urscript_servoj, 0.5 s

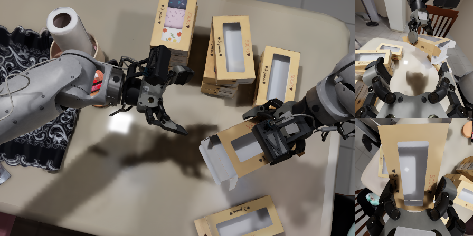R joints 37 -63 -59 -82 -67 -54 -49, 384 -127 213, -38 50 -78, 78 62 2, 108. L joints 30 -42 -18 -89 26 -46 0, 420 26 247, 7 -98 -19, -98 -9 15, 120. Camera 227 14 884, 24 5 -97, 22 -98 0
servoj([0.6506, -1.1047, -1.0241, -1.4234, -1.1690, -0.9494, -0.8565]) # right
rq_move(27) # right
servoj([0.5170, -0.7362, -0.3221, -1.5621, 0.4587, -0.7977, -0.0079]) # left
rq_move(2) # left

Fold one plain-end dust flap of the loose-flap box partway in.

servoj([0.6955, -1.2011, -1.1313, -1.4081, -1.1371, -0.9029, -0.8901]) # right
rq_move(37) # right
servoj([0.4619, -0.7888, -0.2683, -1.5042, 0.4468, -0.7861, -0.0137]) # left
rq_move(1) # left
